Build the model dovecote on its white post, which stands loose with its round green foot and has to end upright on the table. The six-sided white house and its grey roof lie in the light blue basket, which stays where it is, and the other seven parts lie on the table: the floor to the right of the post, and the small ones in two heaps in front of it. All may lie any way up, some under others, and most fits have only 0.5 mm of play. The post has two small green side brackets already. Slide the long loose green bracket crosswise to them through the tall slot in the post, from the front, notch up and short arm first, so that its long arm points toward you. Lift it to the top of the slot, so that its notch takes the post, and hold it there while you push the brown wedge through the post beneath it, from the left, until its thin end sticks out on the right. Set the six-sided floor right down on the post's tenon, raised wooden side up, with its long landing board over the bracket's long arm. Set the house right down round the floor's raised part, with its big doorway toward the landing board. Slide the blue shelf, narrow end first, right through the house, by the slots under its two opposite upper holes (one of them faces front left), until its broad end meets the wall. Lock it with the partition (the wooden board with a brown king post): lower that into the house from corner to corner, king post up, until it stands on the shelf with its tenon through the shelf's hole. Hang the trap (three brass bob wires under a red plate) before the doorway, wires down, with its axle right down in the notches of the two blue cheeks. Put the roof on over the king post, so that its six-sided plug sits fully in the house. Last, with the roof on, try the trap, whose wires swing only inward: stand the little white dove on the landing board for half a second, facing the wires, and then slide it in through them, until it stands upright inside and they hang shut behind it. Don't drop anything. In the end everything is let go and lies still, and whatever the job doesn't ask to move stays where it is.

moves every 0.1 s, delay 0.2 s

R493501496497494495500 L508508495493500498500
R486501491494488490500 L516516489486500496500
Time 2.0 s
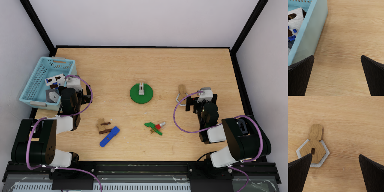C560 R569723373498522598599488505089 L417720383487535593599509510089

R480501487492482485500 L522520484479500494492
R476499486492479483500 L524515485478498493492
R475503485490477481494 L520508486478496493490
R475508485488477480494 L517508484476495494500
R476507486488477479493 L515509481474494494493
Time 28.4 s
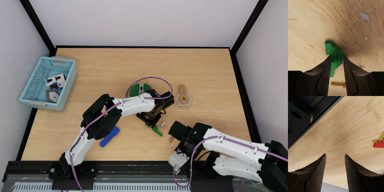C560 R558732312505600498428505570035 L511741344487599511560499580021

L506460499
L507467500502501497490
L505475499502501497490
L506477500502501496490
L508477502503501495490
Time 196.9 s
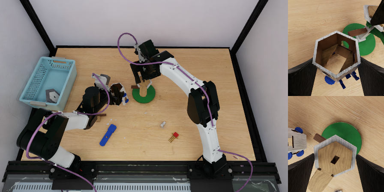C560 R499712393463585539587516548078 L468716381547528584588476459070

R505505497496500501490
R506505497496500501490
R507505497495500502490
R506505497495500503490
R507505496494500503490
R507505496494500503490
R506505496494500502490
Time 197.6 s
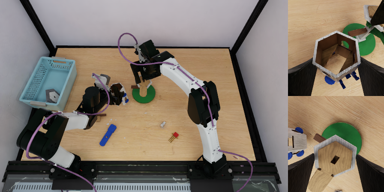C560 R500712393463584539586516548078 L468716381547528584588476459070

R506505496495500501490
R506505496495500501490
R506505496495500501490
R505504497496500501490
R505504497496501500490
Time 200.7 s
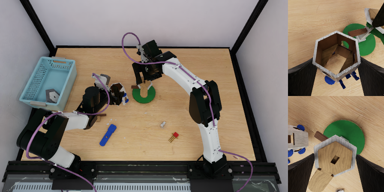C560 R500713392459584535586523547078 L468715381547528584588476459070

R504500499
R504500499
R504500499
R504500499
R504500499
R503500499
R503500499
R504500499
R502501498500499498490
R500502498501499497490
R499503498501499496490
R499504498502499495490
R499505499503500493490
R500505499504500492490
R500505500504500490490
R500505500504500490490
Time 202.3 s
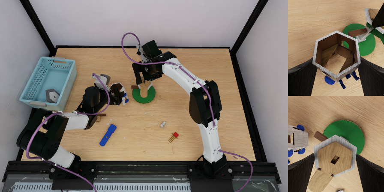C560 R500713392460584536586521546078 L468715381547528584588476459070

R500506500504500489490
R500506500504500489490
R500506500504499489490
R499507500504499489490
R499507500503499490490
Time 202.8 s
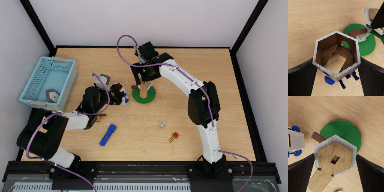C560 R500713392467585540588512547078 L468715381547528584588476459070

R499508500503499490490
R499507500502499492490
R499505500502499494490
R499504501501499496490
R498504500500499497490
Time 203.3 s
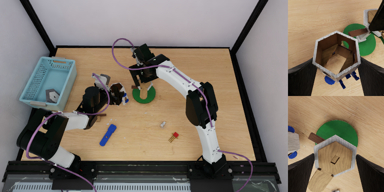C560 R500715392474586544588503547078 L468715381547528584588476459070

R497504500
R496504499
R497504500
R498504501
R499503501
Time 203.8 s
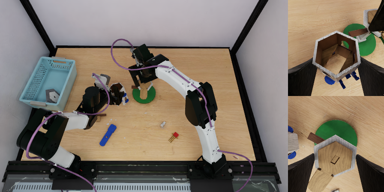C560 R500715392476587544588501547078 L468715381547528584588476459070

R499503501
R499503501
R499503501
R499503501
R499503501
R499503501
R499503501
R499503501
R499503501500499500514
R499503501500499500513
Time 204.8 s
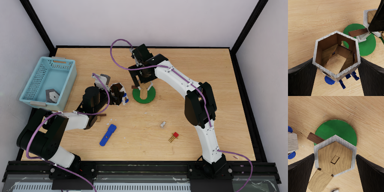C560 R500715392476587544588500547078 L468715381547528584588476459070

R499503501500499500512
R492494508504500504500
R485477517511500509500
R485474518512500509500
R485474518511500509500
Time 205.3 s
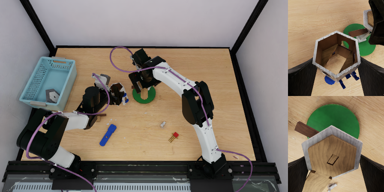C560 R504722387484593534588498548089 L468715381547528584588476459070

R487469516511500509500
R488465513510500508500
R492457507509500507500
R495454502507500506500
R509459501503499511495
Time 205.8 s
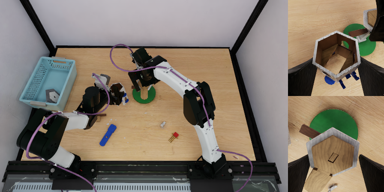C560 R503718388481590538588499548089 L468715381547528584588476459070

R523464501500498516495
R526473500498497518500
R527482504497497520493 L503486504500500501490
R517488507497496522493 L506472509500500503490
R507492503497493523495 L508460512501499504490
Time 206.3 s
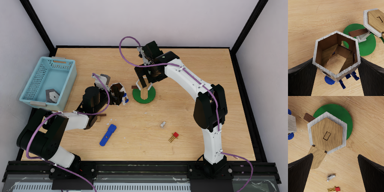C560 R511707386472588538588507548084 L468715381547528584588476459070

R500493501497492524493 L509452512502499506490
R498489502498492525494 L508457511501498508490
R496487503499492526495 L506467509498498510490
R494489503499492526493 L508474510497498511490
R493492503499493526493 L509475510497498512490
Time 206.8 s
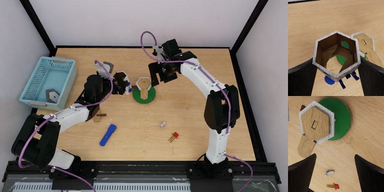C560 R519707385455584530583528547073 L474698388547524585588479457070

R492494503499493526495 L511475511498498512490
R492497503499493526494 L518481512499499513490
R492498504499493527495 L524492514498499513490
R492498505499493526500 L526501513497500514490
R492503506499493526500 L530512510498502512490
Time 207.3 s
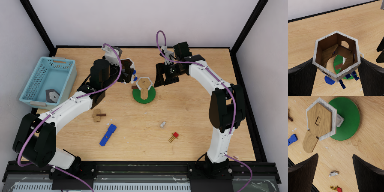C560 R520709384434571523572551547061 L483681394546525585589487455070

R492509507498493526500 L529516507499503511490
R493516506497493524500 L528518505500503509490
R494518505496494521500 L521515504501503507490
R496519505496494519500 L514511503502502505490
R497516505497495518500 L507508503502501503490
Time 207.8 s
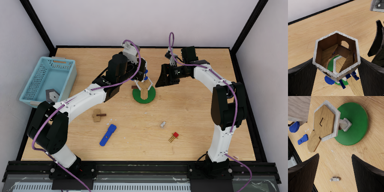C560 R521712385420557519558565549061 L496685396549531582587494450070

R498515506498495517500 L506505504503501501490
R500515504497496515500 L506504503503501501490
R500513504497496514500 L506504502503501501490
R499511503497497513500 L506504501503501501490
R500511502497497512500 L505505501503501501490
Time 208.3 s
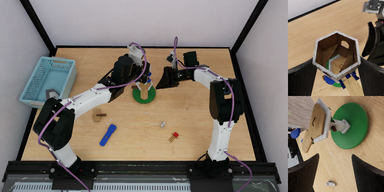C560 R521718386413547515548573549061 L500689397550532580585496448070

R500511501497497511500 L504507501
R501512501496497511500 L503509501502501501490
R501510501496497510500 L502509501
R500508500497498509500 L500508500
R500505499497498508500 L499508499
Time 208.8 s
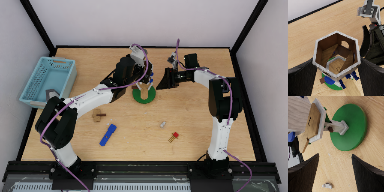C560 R521721387410542513543576549061 L503689397552530580585496447070

R499502500498498507500 L499508499
R500502499497498507500 L498508498
R500502499497498507500 L498508498
R500502500497499506500 L498509498
R500501500498499505500 L498508498
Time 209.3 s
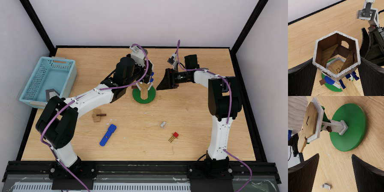C560 R521722387409539512540577549061 L503689397552529580585496447070

R499499499499499503500 L499504499
R498498499
hold
hold
hold
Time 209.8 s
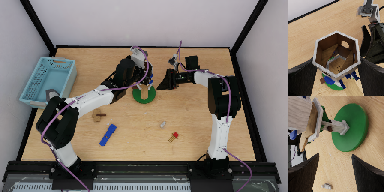C560 R521723387407535511535580548061 L503691396552530580584498446070

hold
L499502500
L499504499500498499490
L499506498501498498490
L499506497501497498490
L499504498501497497490
L500501500501497497490
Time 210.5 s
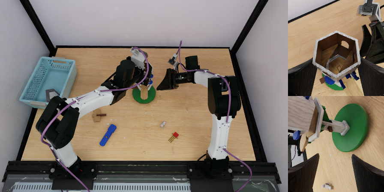C560 R521723387407535511535581548061 L502693396551530580585498447070

L499500502501498497490
L499502502
L499502500
L499502499
L499501498
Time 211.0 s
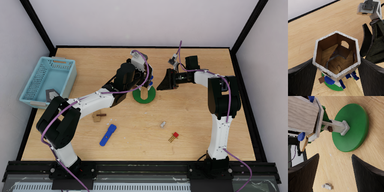C560 R521723387407535511535581548061 L502694395551528581585498447070

L500500497
L499500496
L499501495
L499500495
L499500495
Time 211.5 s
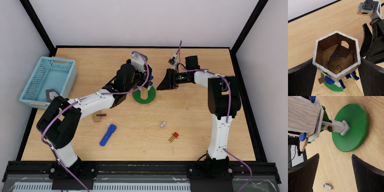C560 R521723387407535511535580548061 L502695395551527582585499448070

L499501496
L499501496
L499500496
L499501496
L499500496
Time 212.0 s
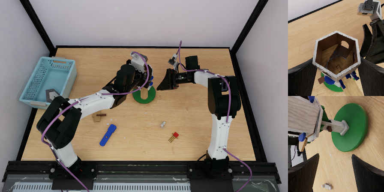C560 R521723387407535511536580547061 L502695395550527582585498448070

L499500496
L500500496
L500500497
hold
hold
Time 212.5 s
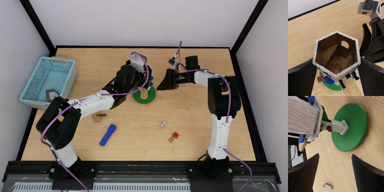C560 R522723387407535511536580547061 L502695394550527582586497449070

hold
L500500499501500500490
L500500498503500501490
L500500497504500501490
L500500497506500501490
L501500497507501500490
L502500498508501501490
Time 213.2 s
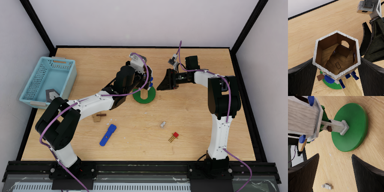C560 R522723387407535511536580547061 L502695393550527583586497449070

L502499498508501501490
L503499498508501501490
L502499499507501501490
L502499500505501501490
L502499502504501501490
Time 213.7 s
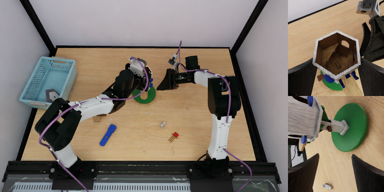C560 R522723387407535511536580547061 L502696392550522584586500449070

L502499502503501501490
L502499502503501501490
L502499502503501501490
L502499502
L501499502
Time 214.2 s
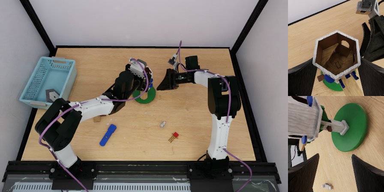C560 R522723387407535511536580547061 L502696392550521584586502448070

L501499503
L501499503
L501500503
L501500503
L500500502
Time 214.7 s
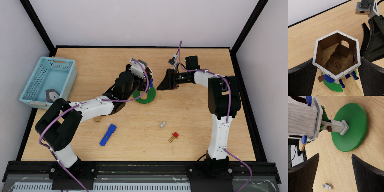C560 R522723387407535511536580547061 L502695392551520584585503448070

L500499502
L500499502
hold
L499499501500499500520
L499499501500500500520
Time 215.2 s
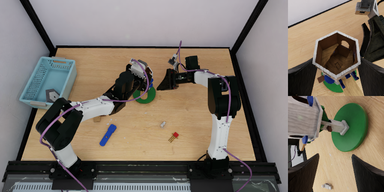C560 R522723387407535511536580547061 L502696392551519584585503448070

L499499501500500500519
hold
hold
hold
hold
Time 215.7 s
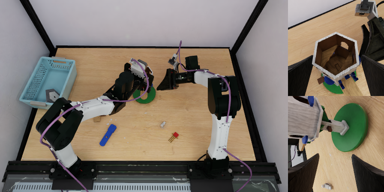C560 R521723387407535511536580547061 L503695392551518584585503448089

R502491488503496500500 L498500497
R503482475505492499500 L497498494
R504474463507488499500 L496496492
R503472467508490499500 L495496492
R500465463510488500500 L491491487
R497465459510486501500 L489486482
R494466451508484500500 L486482477
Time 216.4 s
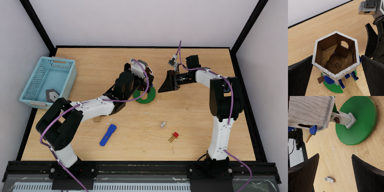C560 R523718382408538506535576555061 L502695392551519584585503448089

R494474458506486501500 L489486480
R490473459506486501500 L480495478499500500495
R487473460507485501500 L470506475498500501495
R484469457508484501500 L459512471497499502500
R487471466507487501500 L468504479
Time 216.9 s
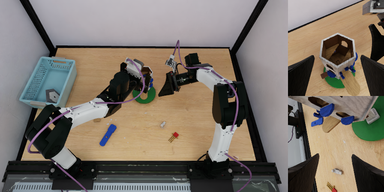C560 R521711372408540497528571565061 L498689387551517584585503448086

R485470470509487501500 L465499486500499500495
R483471474510487501500 L462502488499499500495
R478472471511485500500 L454511484497499501500
R483477475509488500500 L464509487497499501500
R482478476510488499500 L466507489497499501494
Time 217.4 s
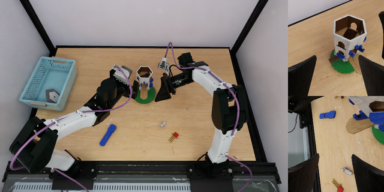C560 R515704362410541485517566573061 L485691380550518585586503449080

R482481478510488499500 L465510491495498501494
R478481477511487498500 L455517491493496502500
R483484481510489499500 L464515492493497502500
R482487480509489499500 L466515494493497502495
R482489482510489498500 L466517496492497502495
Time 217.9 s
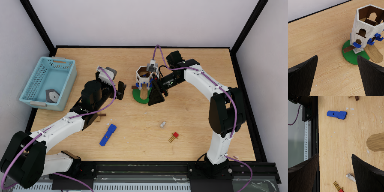C560 R504698354414544473503557582061 L468691379544519588589501455075

R478489482511487498500 L456520498490494502500
R482491485509489499500 L465518497491495502500
R481497484508488498500 L467518497491496502495
R483505486507489497500 L468518499490496501495
R479508486508487496500 L459518503489493501500
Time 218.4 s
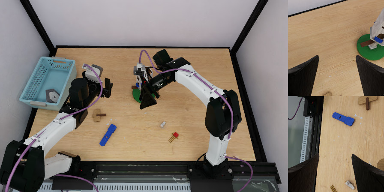C560 R496693349418547467492548587061 L456693381537525590593500462070

R484507487506489496500 L467513503491494501500
R483507486507488496500 L470511505491494501500
R484509487507488496500 L471509508492495501500
R480510487509487496500 L461509512491492501500
R486510489507490497500 L468508509492493500500
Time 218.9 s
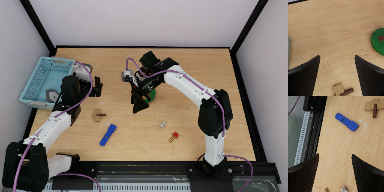C560 R488694345424552460481541589061 L443697383528534590596498471066

R486512487507489497500 L470508508491493500500
R486513488507488497500 L470508508491494500500
R482514489509486497500 L461509511490491500500
R487513491507489497500 L467509507492492500500
R484517485508486496500 L483507501494496500500
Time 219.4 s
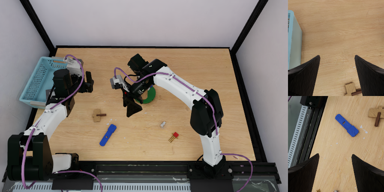C560 R481697342431557455469532589061 L429700388518542589598496482066

R482520483511483495500 L497504496496500500500
R475525483514479496500 L500501497
R474531480515477495500 L501499498
R478536478514476494500 L501498499
R482537481515476494500 L501498499
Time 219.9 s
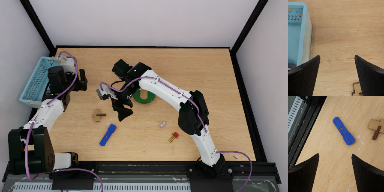C560 R469704337443565450450521584061 L423702390513547587599496488066

R485537483516477494500
R487538484516476494500
R490537484515477494500
R492533486514479494500
R497530489511483494500 L500498501
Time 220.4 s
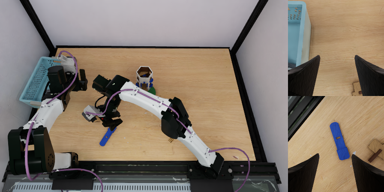C560 R459716331458576449430509571061 L423702389513548587599495487066

R502519494508488495500 L500498501
R504515495507490496500 L500498501
R504513495506491496500
R503513495505492496500
R502515495504492496500
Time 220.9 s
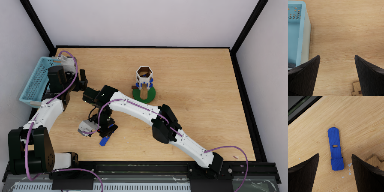C560 R455725327470582452419504558061 L423702389514548587599495487066

R503515492504493496500
R504514492503493496500
R504512493503493496500
R504513494503493496500
R504512496503495496500
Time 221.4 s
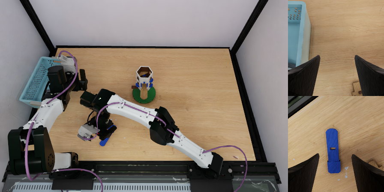C560 R453728327473585454415502553061 L423702389514548587599495487066

R507509496502496496500
R507505496501497496500
R507504497500498497500
R507503497500498497500
R507503496500499497500
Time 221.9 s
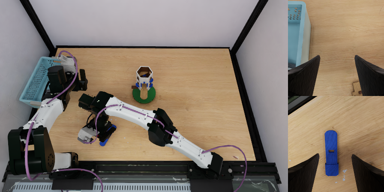C560 R453730326476586456413501549061 L423702389514548587599495487066

R507504496500499497500
R506503497500499497500
R502497499
R499493500
R499493501
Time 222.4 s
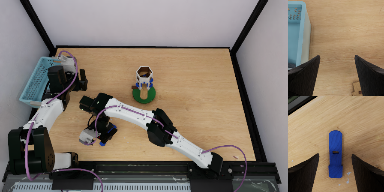C560 R455733325480587455412504548061 L423702389514548587599495487066

R498493501
R498493501
R498493501
R498494501
R499495500
R499496500
R499496500
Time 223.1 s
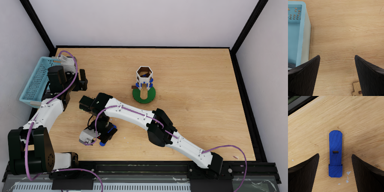C560 R455732325480587455412504548061 L423702389514548587599495487066

R502504504500500501485
R503509508500499501485
R505513510500499501489
R503517510
R504519511
R502516514
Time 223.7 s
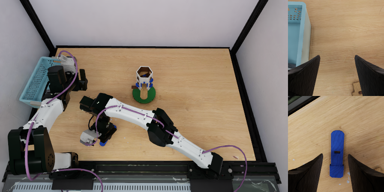C560 R456733325481587455411504546047 L423702389514547587599495487066

R501512515501501503500
R501511515501502503500
R502512513
R501512513
R500509511
